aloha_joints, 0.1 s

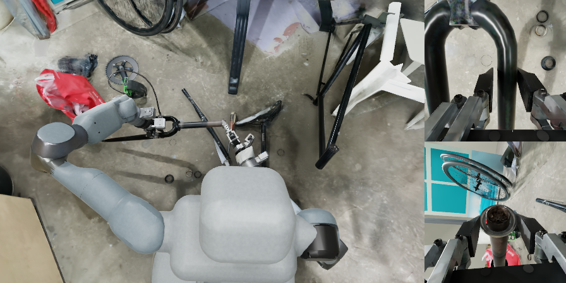R joints -70 66 -9 94 95 12 -9, 477 9 285, 87 49 -11, -1 -22 -98, 46. L joints -31 -34 106 -82 -41 3 43, 439 292 229, -1 -35 -94, -100 -5 2, 27. Camera -19 53 1531, 31 1 -95, 3 -100 0
[-0.548, -0.589, 1.858, -1.439, -0.724, 0.058, 0.753, 0.26, -1.214, 1.160, -0.158, 1.645, 1.660, 0.205, -0.156, 0.45]

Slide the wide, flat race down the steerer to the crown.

[-0.548, -0.589, 1.858, -1.439, -0.724, 0.058, 0.753, 0.00, -1.203, 1.188, -0.176, 1.625, 1.642, 0.216, -0.153, 0.00]
